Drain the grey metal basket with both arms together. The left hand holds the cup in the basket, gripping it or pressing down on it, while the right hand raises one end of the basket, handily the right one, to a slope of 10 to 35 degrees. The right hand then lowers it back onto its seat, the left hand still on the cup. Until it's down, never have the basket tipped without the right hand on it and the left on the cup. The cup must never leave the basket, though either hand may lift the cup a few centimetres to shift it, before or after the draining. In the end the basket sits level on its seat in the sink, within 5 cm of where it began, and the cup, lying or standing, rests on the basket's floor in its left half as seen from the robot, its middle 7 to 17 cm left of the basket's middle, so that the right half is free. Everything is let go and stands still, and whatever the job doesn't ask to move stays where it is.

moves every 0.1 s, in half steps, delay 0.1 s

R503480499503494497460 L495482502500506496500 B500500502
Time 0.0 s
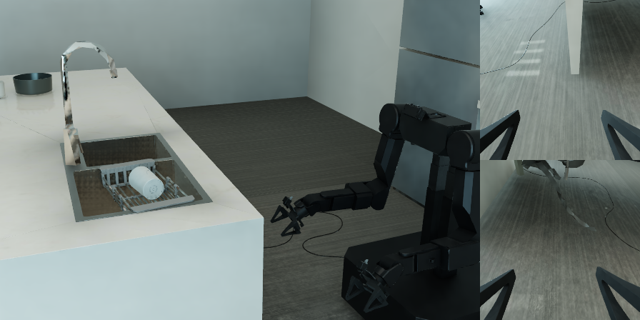C520 R539765774418552477464485592099e646743823 L595770645428556459460515590099e704743685

R504454495508488497460 L489462506499514493500
R503410497512478498460 L480422503495524491500
R508386497517470496466 L470392501492530488500
R499366497519470501482 L463378500490532492500
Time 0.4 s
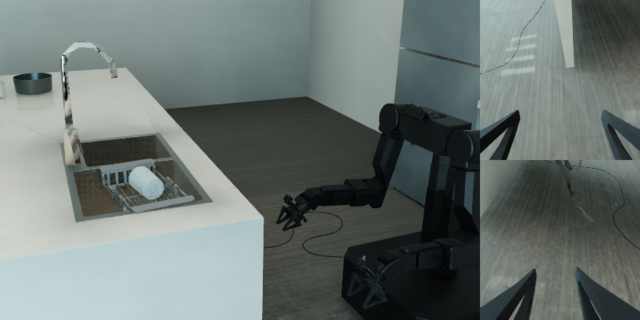C520 R543761773427563472452483586042e644742827 L595765646431565468473517595099e704741679

R498358488516468502495 L463382507490532492500
R505366487515468500500 L471392508492532488500
R505372493517470500500 L470392510492532488500
R507376494518470499500 L471392503490532487500
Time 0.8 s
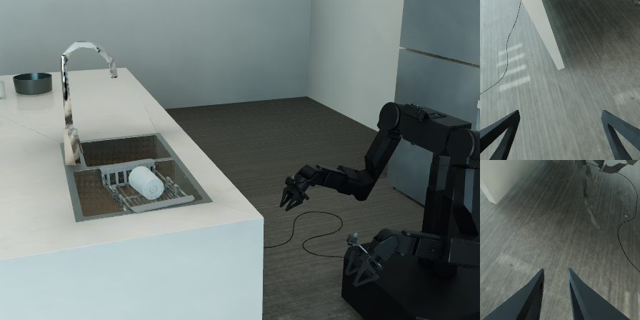C520 R545742772438571466435478573029e633736835 L590748648432571481495520598099e698736667

R507378492518468499500 L469394507492532488500
R507378494518470499500e401414542 L471396501492530488500
R509382495518470499500e390366574 L473402504493532484500
R507384503523468501500 L475410498492530482500e445400417
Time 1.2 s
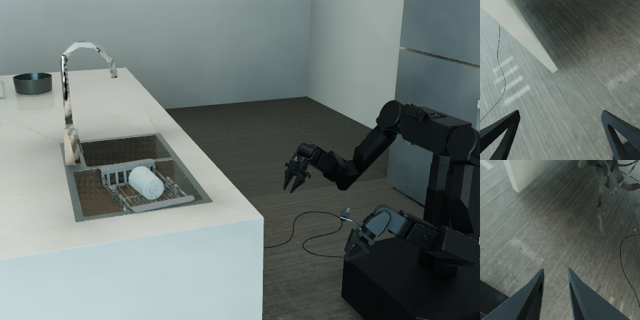C520 R549719769455580460417478551029e613720842 L585725651438579496524523594099e685723652

R510390508529470499500 L475412498492528482500e451384413
R511392500525470497500e420298554 L482416491487528480500
R512396503525470497500 L478416500492528482500
R509400506524472495500 L482418497489528478500e463326431
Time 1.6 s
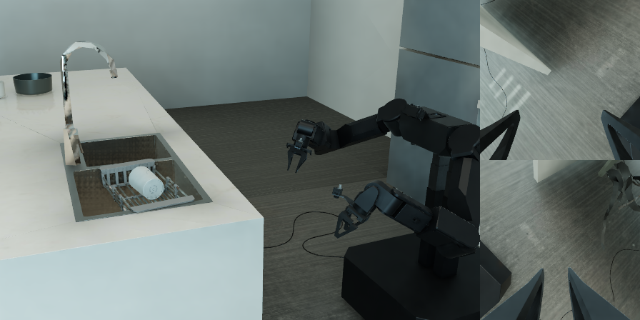C520 R553700768468587462407478529029e596688854 L581709654447585507545521587099e675704638

R507404505523474492500e473322502 L484418491489526478500e464322451
R501400509524476495500 L481416493489526480500
R497398512523478496500 L483418495489526480500
R499402508522478494500 L481418499491526479500e456332512
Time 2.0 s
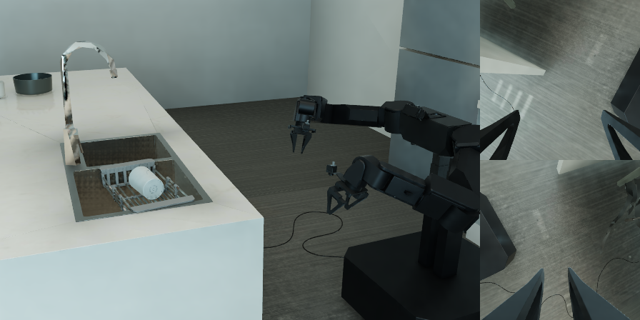C520 R557680767482594469402482502029e589653855 L578691657461591515568517571099e667670628

R500402504523476492500e524324456 L480416496490524481500
R501398496522474494500 L478414495489522480500
R498398499523476496500 L477418508491524479500e442330580
R500400500522478494500e561334402 L478416502486522481500
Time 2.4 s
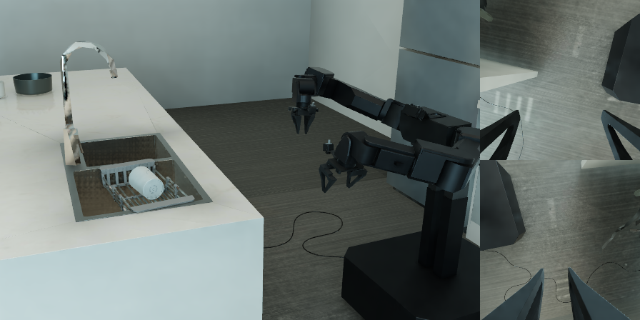C520 R562658767498598482403494475029e594616844 L576671662481596521586506550099e657635635

R497398503524480495500e574338377 L478410495485520483500
R488432504516492504500 L479438494487508490500e444398611
R478476506509506510500 L483456478483496495500
R494504510 L491474496494496500500
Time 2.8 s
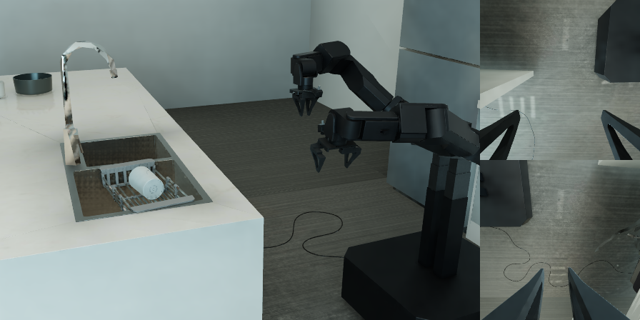C520 R563642765502600494408499461029e604591826 L573658665493598519593500536099e646610655

R503498510 L497480492
R504492501 L498474499
R506492502 L499470497
R505492504 L499464497
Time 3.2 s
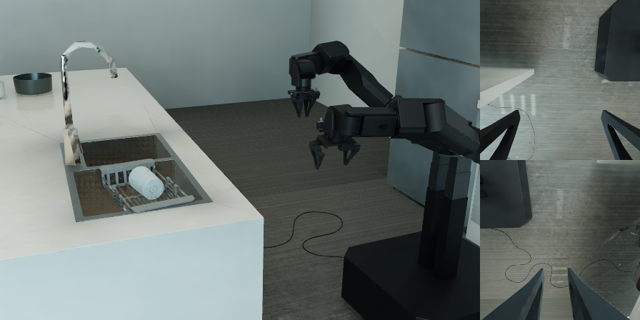C520 R561644766502600494407499463029e603591827 L572655665493598517593500537099e644607658

R505494504 L496474505
R507492503 L494474504
R506494502e490494515 L496474505
R505496504 L496476505
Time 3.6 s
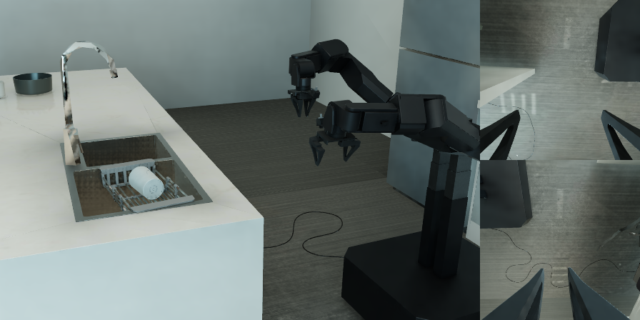C520 R561643766502600494407499464029e602589828 L572652665493598517592500538099e644604658

R507496503 L499474504
R506492500 L499472504
R507494503e495490507 L499474504e499478504
R506488502 L495480513
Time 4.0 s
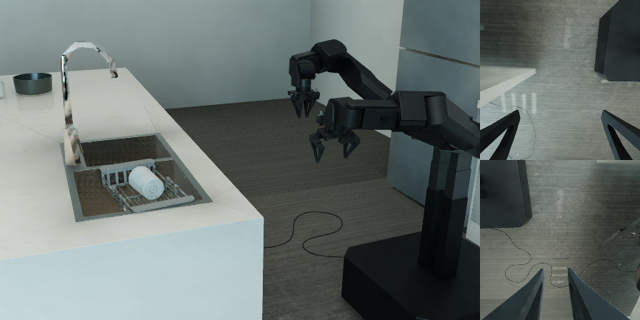C520 R561644766502600494407499463029e601590829 L572650665493598517592500538099e645602658

R506486502 L495480513
R504490500 L496480511
R504494501 L498478506
R507494503 L499474504e497472501
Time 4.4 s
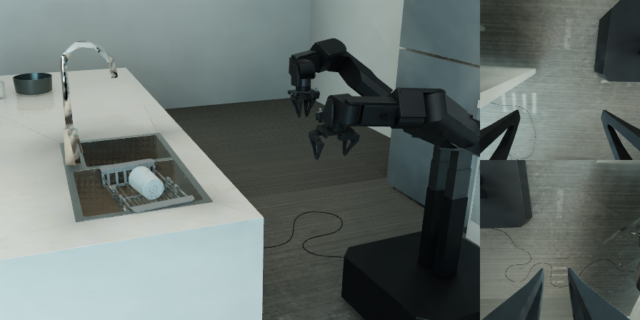C520 R561644766502600494407499463029e600588830 L571648666493598516592501538099e644600659

R507490505 L499470504e499472502
R507484503 L496472511e496474505
R506484502 L495472513
R506490502 L496474509
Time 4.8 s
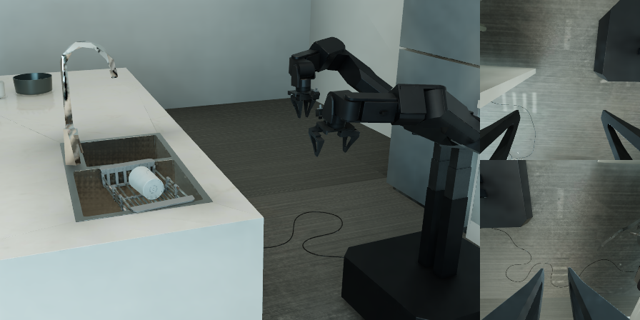C520 R561644767502600494407500463029e599587831 L571645666493598516592500538099e644597659

R506494502 L498474506
R504492501 L499472504
R504490501 L496478511
R504490501 L495478513
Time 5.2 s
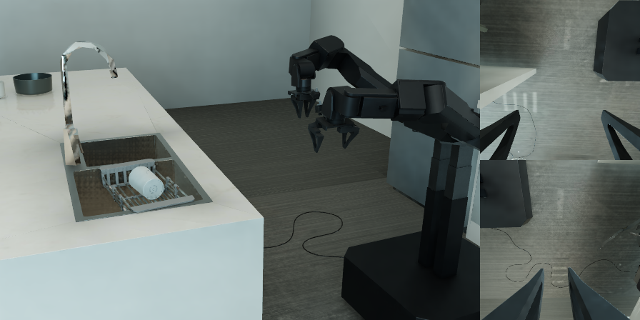C520 R562644767502600494407500463029e598586831 L571642667493598516592500539099e644594660

R502494501 L496480511
R504496501 L497476507
R504494501 L498468506
R504492501 L498478506
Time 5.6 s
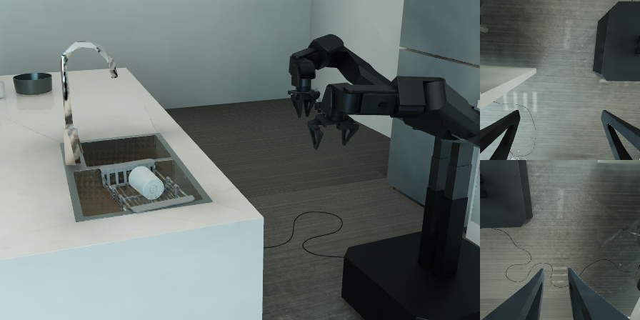C520 R562644767502600494407500463029e598584832 L570640667493598516592500538099e643592660

R504490501 L498478506
R500494500e492502510 L495484513
R502496501e489502511 L495480513
L497480512
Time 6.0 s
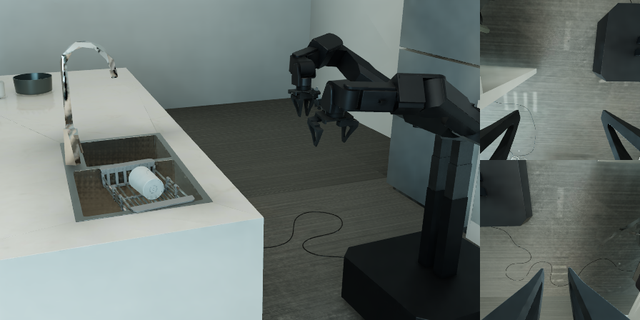C520 R562643767502600494407500463029e597584832 L570637668493598516592500539099e643590660

R504498501 L498476506
R502494501 L500472504
R504494501e493488506 L495474513e496476505
R504486501 L497472514
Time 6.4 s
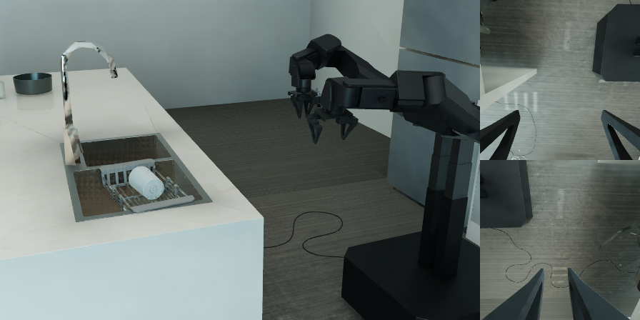C520 R562645767503600494407500463029e595584833 L570636669493598516592500539099e643588661

R502484501 L497472512
R502492501 L500476506
R503494503 L500474504e498472499
R502490501 L500470504e500472500
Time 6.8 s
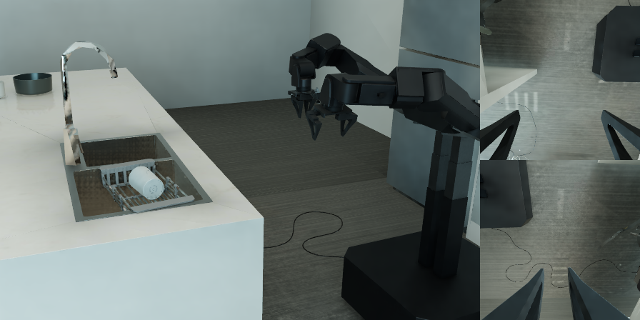C520 R562644767502600494407500463029e595583834 L569633670493598516592500539099e643585661

R503486499 L498472510e497474503
R502486501 L497472512
R502490501 L498474510
R504494501 L500472506
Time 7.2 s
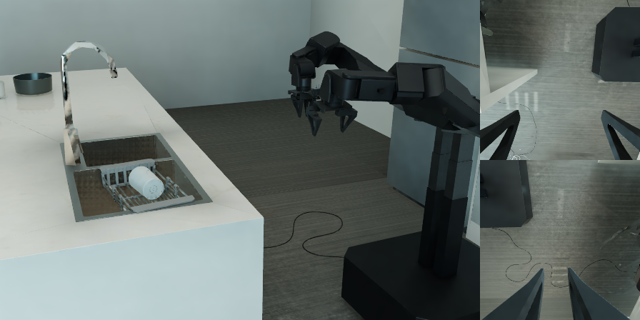C520 R562644767502600494407500463029e594581834 L569630670493598516592500539099e643582661

R504496501 L499480508
R504492501 L500478506
R502494501 L497486512
R502496501 L497484512
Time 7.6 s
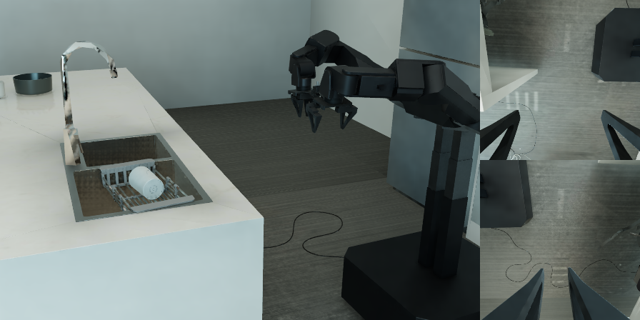C520 R562644767502600494407500463029e593580834 L569627671493598516592500539099e642580662

L497482512
L499476508
R503496503 L498478510e497478503
R504486501 L498474510
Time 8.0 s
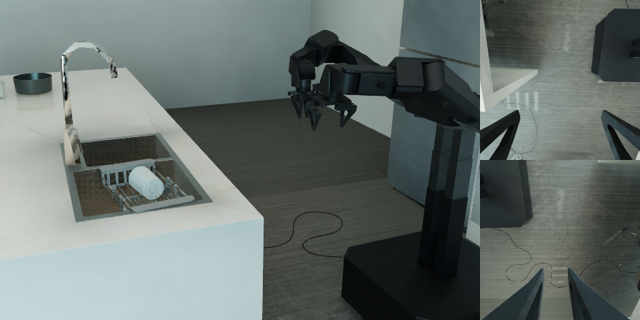C520 R562645767503600494407500463029e592580834 L569626671493598516592500539099e642579662

R502490501 L499472508
R501490503 L498478510e497478503
R504488501 L498474510
R500490500e493496508 L499474508
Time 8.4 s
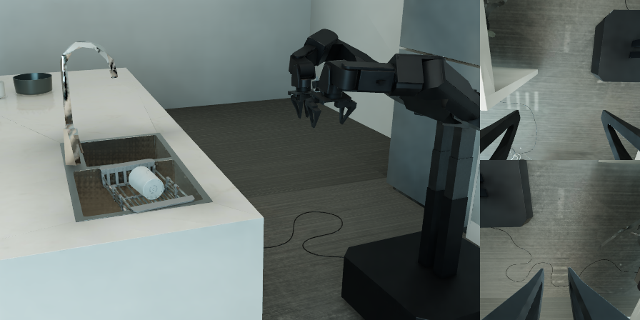C520 R562644767503600494407500463029e592579835 L568624672493598516592500539099e642576662

R501492503 L498478510e497478503
R506490502e495492507 L499470508
R502484501 L498480510
R504488500 L499476508
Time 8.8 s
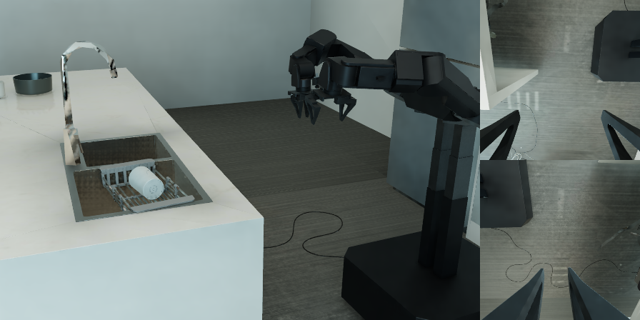C520 R562644767502600494407500463029e591579836 L568621673493598516592501539099e642574662

R503494499 L498488510
R504496501 L499480508
R502496501 L498488510
R503496503 L499480508
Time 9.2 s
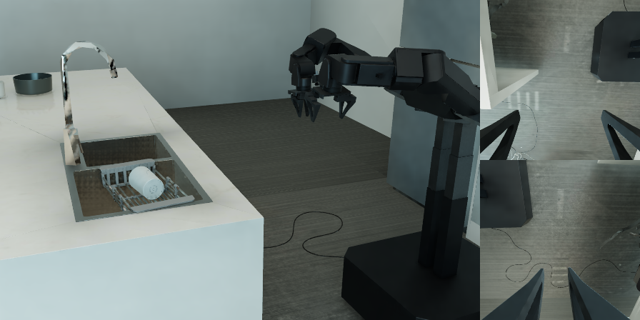C520 R562644767502600494407500463029e590578836 L568619673493598516592501539099e642572663

R502494501 L498486510
R504496501 L499480508
R502496501 L498488510
R503496503 L499482508
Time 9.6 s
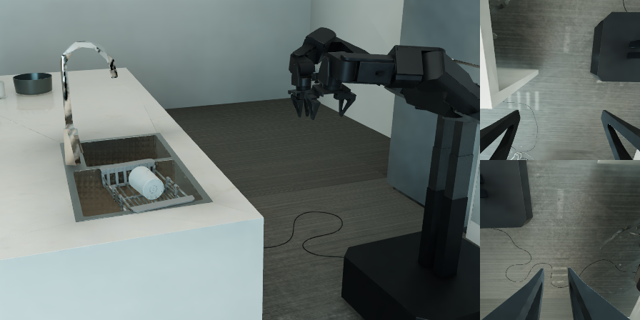C520 R562644767502600494407500463029e590577836 L568618673493598516592501539099e641571663

R501496503 L498486510
R503496503 L499482508
R502496501 L499486508
R504498501 L500490506
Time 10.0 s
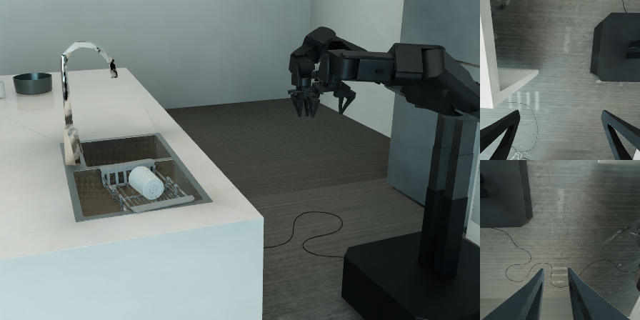C520 R562643767502600494407500463029e590577836 L568616674493598516592501539099e641569663

L500492506
L500494506
L500494506
L500494506
L500496506
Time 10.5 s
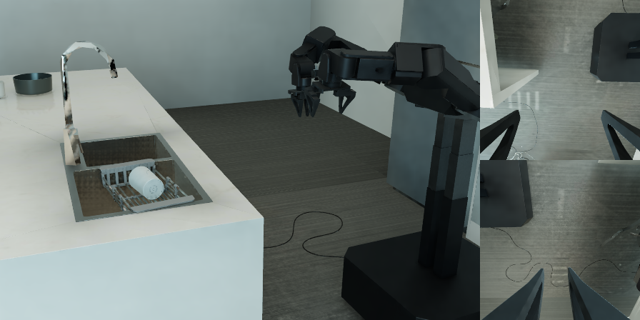C520 R562643767502600494407500463029e590576836 L568616674493598516592501539099e641569663

L500496504
L499496502
L499496502
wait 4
B505499500
B510498500
B514497499
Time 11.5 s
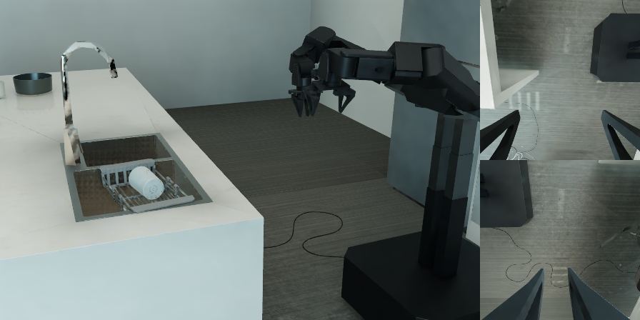C520 R562643767503600494407500463029e589576836 L567615675492598516592501538099e641568663

B518496499
B519495499
B520495499
B520495500
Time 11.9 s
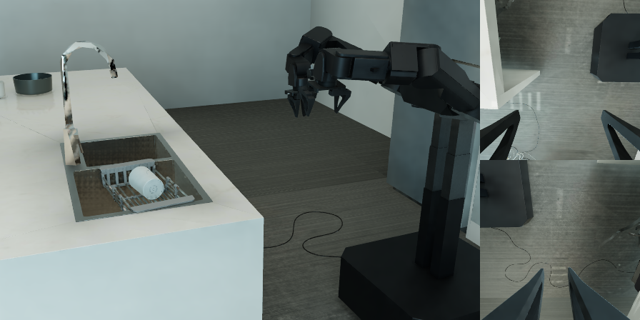C520 R558643766503600494407500463029e585576835 L563615674492598516592501538099e637568663

B520495500
B520495499
B520495499
B520495499
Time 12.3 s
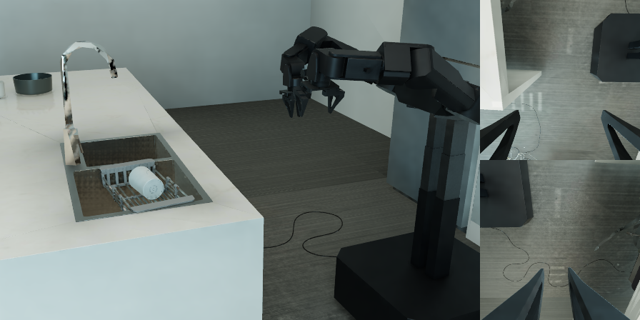C520 R553643765503600494407500463029e580576834 L558615673492598516592501538099e632568662

B519495499
B519495499
B519495499
B520495499
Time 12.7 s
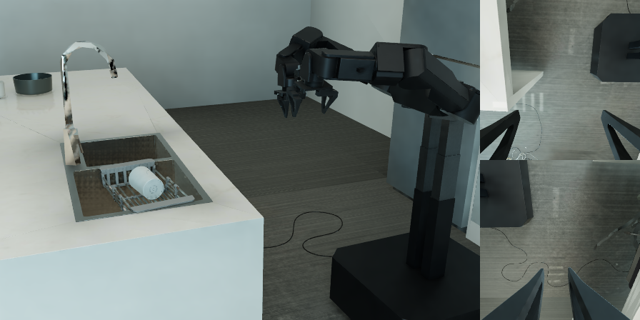C520 R548643765503600494407500463029e576576834 L553615672492598516592501538099e627568661

B520495499
B520495499
B520495499
B520495499
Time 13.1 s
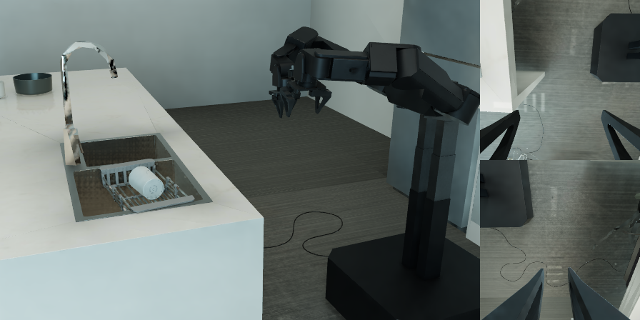C520 R544643764503600494407500463029e571576833 L549615672492598516592501538099e623568660

B519495499
B519495499
B519495499
B520495499
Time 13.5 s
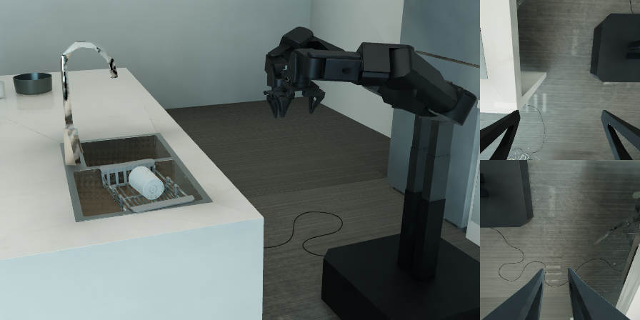C520 R538643763503600494407500463029e566576832 L543615671492598516593501538099e617568660

B520495499
B520495499
B520495499
B520495499
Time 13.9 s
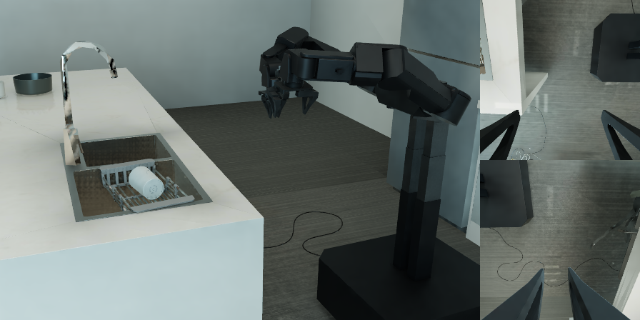C520 R533643763503600494407500463029e561576832 L538615670493598516593501538099e612568659

B519495499
B519495499
B519495499
B520495499
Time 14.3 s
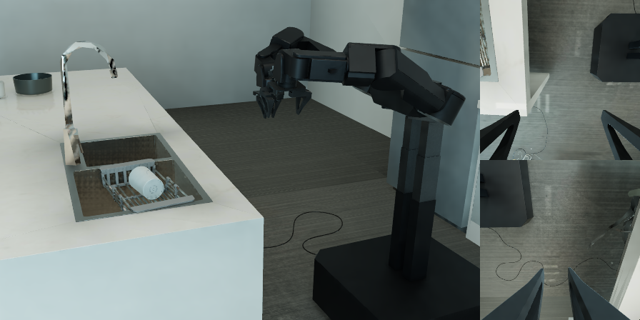C520 R529643762503600494407500463029e557576831 L533615670493598516593501538099e607568658

B520495498
B520495498
B520495499
B520495499
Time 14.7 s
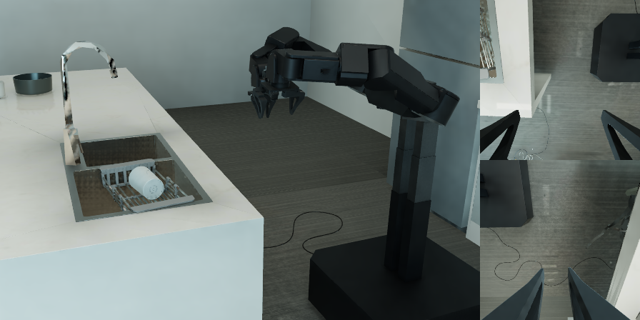C520 R523643762503600494407500464029e551576831 L527615670493598516593501537099e601568658

B520495499
B519495499
B519495499
B519495499
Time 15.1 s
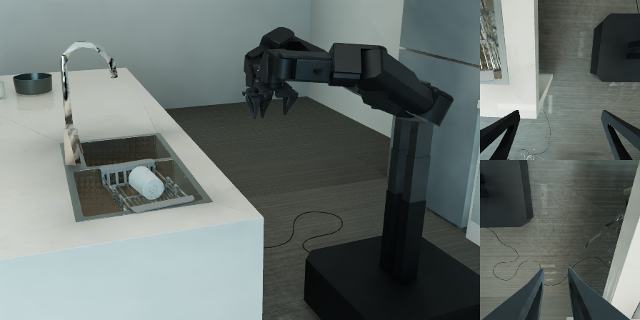C520 R518643761503600494407500464029e546576830 L522615669493598516593501537099e596568657

B519495499
B520495499
B520495499
B520495499
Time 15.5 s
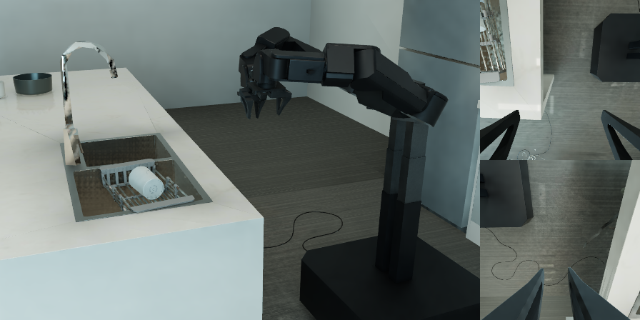C520 R514643761503600494407500464029e542576830 L518615668493598516593501537099e592568656

B520495499
B520495498
B520495498
B520495499
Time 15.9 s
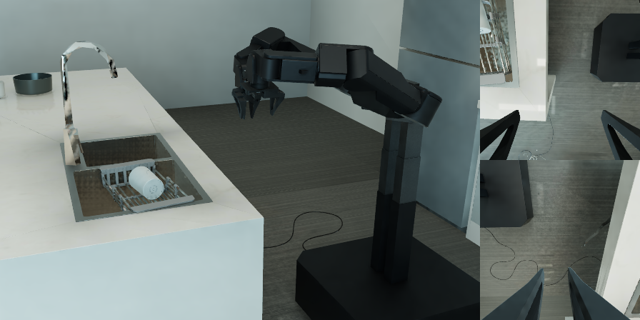C520 R508643760503600494407500464029e537576829 L512615668493598516593501537099e586568656

B519495499
B519495499
B519495499
B519495499
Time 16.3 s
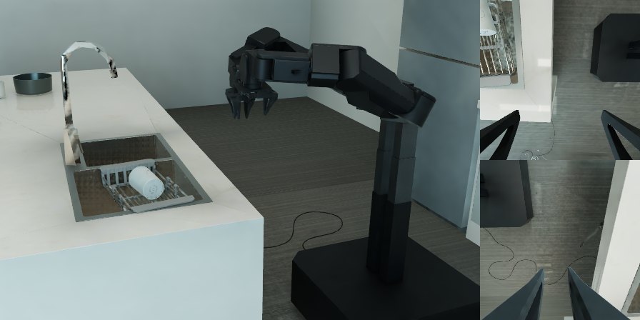C520 R503643760502600494407500464029e532576828 L507615667493598516593501537099e581568655

B520495499
B520495499
B520495499
B520495499
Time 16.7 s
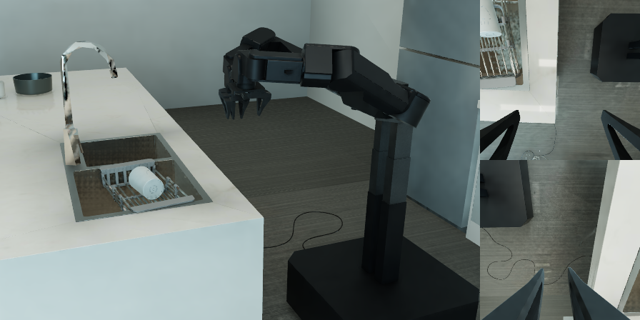C520 R498643759502600494407500464029e527576828 L502615667493598516593501537099e576568654

B520495499
B520495499
B520495499
B519495498
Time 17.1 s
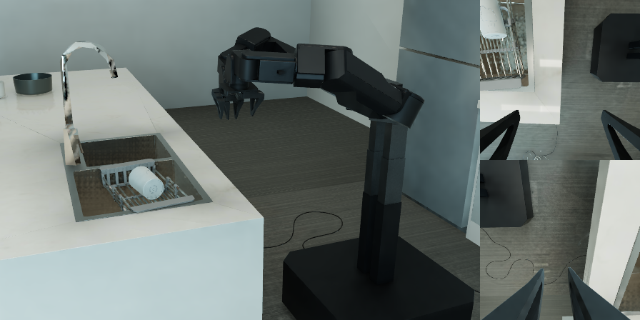C520 R493643759502600494407500464029e522576827 L497615666493598516593501536099e571568654

B519495499
B519495499
B519495499
B520495498
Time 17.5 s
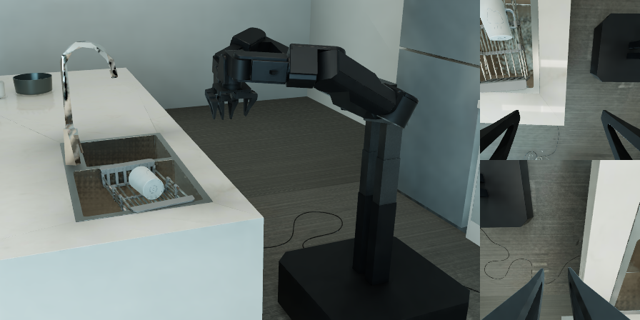C520 R488643758502600494406500465029e517576827 L492615666493598516593501536099e565568653

B520495499
B520495499
B520495499
B520495499
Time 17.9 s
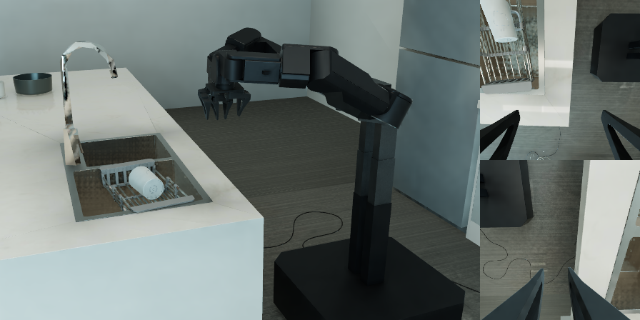C520 R483643758502600494406500465029e513576826 L487615665493598516593501536099e560568653

B520495499
B520495499
B519495499
B519495499
